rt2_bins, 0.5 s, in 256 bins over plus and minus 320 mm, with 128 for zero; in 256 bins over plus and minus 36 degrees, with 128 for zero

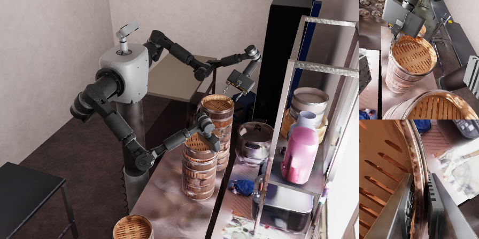R 578 -122 388, 18 28 -94, 83 -55 0, 10. L 606 117 626, -35 -77 -54, -92 18 35, 80. Camera 877 -1473 1540, -29 77 -56, 94 35 0

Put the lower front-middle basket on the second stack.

0 125 127 122 128 127 128 255 128 128 128 128 128 128 0
